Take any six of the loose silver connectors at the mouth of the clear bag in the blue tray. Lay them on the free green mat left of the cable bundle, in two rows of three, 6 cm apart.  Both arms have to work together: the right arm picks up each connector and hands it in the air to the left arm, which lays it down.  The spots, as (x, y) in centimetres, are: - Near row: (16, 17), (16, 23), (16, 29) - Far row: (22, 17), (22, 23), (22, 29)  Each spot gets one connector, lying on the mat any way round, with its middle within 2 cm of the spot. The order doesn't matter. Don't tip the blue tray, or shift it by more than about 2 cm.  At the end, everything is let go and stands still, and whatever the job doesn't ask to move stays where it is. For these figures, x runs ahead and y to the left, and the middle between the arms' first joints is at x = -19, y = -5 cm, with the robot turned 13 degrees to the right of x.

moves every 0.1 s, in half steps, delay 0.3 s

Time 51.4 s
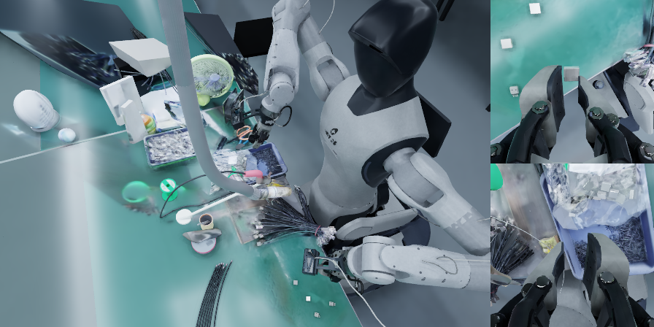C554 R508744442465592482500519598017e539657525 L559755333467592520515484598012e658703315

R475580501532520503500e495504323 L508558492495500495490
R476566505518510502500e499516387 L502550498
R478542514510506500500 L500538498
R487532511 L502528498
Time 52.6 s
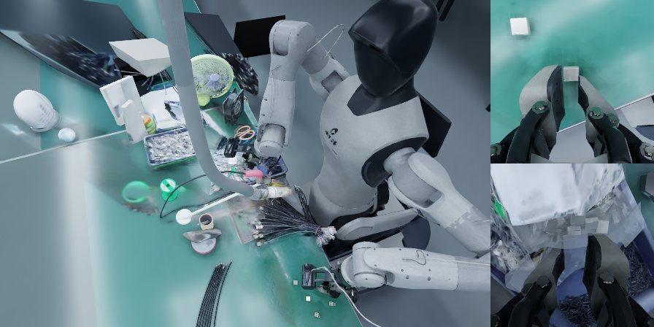C554 R501770444464590526524482595017e534648471 L562777326471596504512500599012e656700314

hold
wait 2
R496508501 L500502500500500500514
R493518505 L500502500500500500509
R494522507 L500498500500500500506
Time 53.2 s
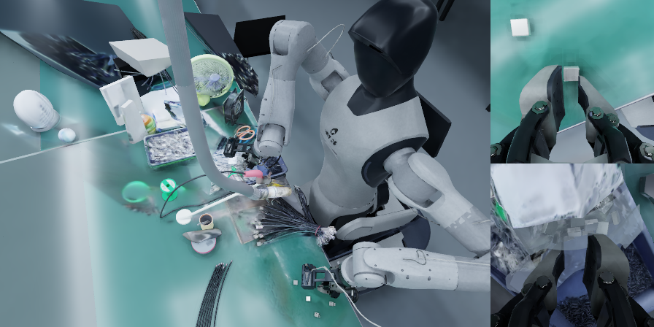C554 R500769444464589526524482595017e534648471 L562776326471596504513500599012e656700314

R494522507e500506482
R495516505e504502480 L498490500
R495512505 L498482500
R497508503 L498478500
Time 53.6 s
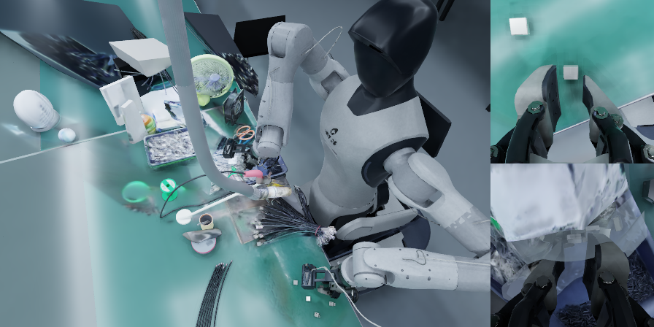C554 R499772444464590526524482596017e533649471 L562777326472596504513500599020e657700314

R500506502 L498478502
R500502500500500500483 L498478502
R500502500500500500483e511496488 L498478502
R502502500500500500490e511496488 L498486500
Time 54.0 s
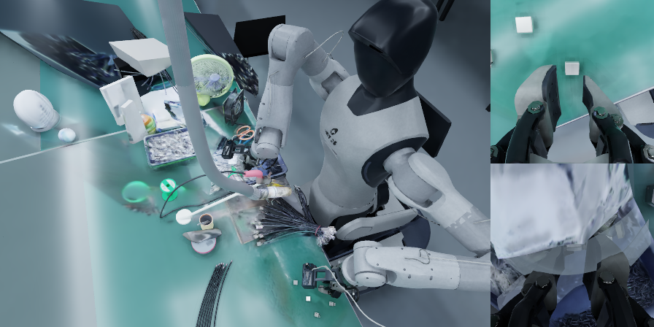C554 R498774445463589526524482595017e534650468 L562774325472596504513500599020e657701314

R502500500500500500490 L500494500
R502500500500500500490
hold
hold
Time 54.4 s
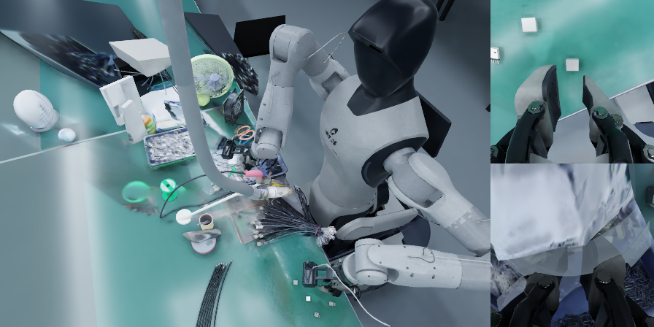C554 R498774445463589526524482596011e534649467 L562771325471596504513500599020e658701315

hold
R508482494 L495480515510502502500
R515464489 L489462530520502504500
R520434482484490500490 L479438540527504508500
R524414483471480500490 L477426548533504509500
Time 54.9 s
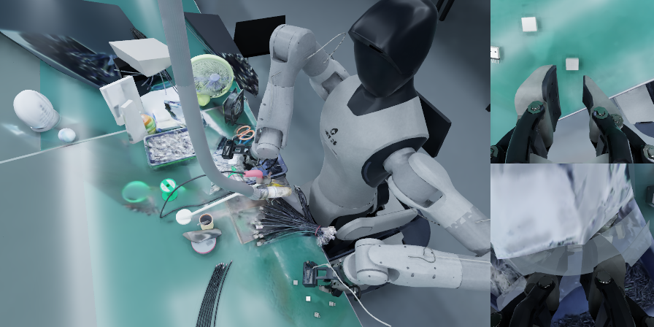C554 R498774445463589526524482595011e535648468 L562770326471596505513498599020e658701315

R523404489459474499490 L473418547535504510500
R523408489453470498490e557476683 L475420548537504510500
R523412491451470497490e558506687 L475420548535504510500
R517412489451470497490 L474422550535504508500
